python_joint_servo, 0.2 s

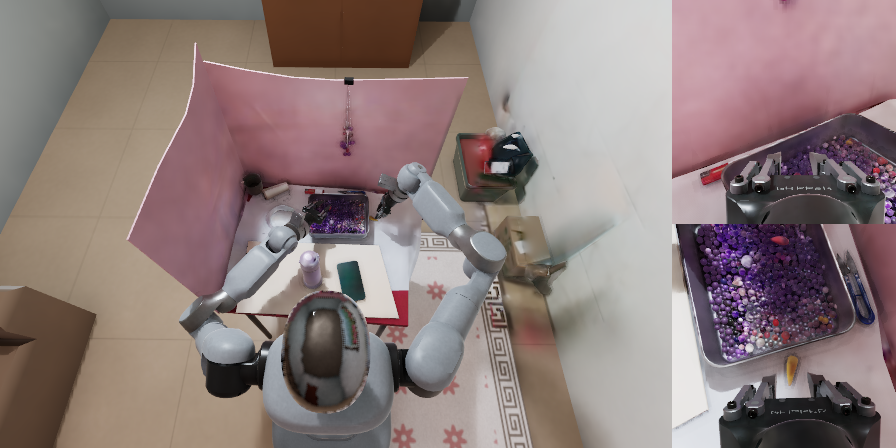R joints 11 57 -58 60 21 -34 -65, 620 -170 56, 8 30 -95, 97 -25 0, 34. L joints 42 -57 12 -93 -42 29 -6, 648 36 83, 77 -47 -42, -54 -84 -4, 33. Camera -84 -18 1294, 47 1 -88, 2 -100 0
right.servo_j([0.195, 0.996, -1.016, 1.053, 0.372, -0.595, -1.140])
right.gripper.move(0.034)
left.servo_j([0.726, -0.994, 0.204, -1.626, -0.731, 0.508, -0.107])
left.gripper.move(0.033)

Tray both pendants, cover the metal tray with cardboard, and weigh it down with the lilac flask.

right.servo_j([0.205, 1.001, -1.045, 1.051, 0.395, -0.603, -1.128])
left.servo_j([0.726, -0.987, 0.199, -1.651, -0.740, 0.526, -0.118])
left.gripper.move(0.034)
